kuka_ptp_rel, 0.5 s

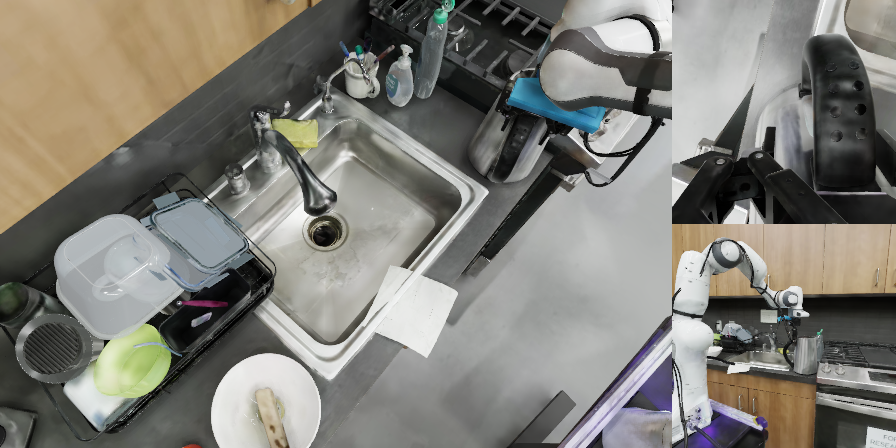R joints -15 9 -5 -114 1 123 46, 549 -196 305, -1 0 -100, 92 40 -1, 71. Camera 371 430 977, 34 -29 -89, -64 -77 1

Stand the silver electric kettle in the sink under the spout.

PTP_REL {A1 0.10, A2 -0.03, A3 -0.11, A4 -0.07, A5 0.02, A6 0.05, A7 -0.02}
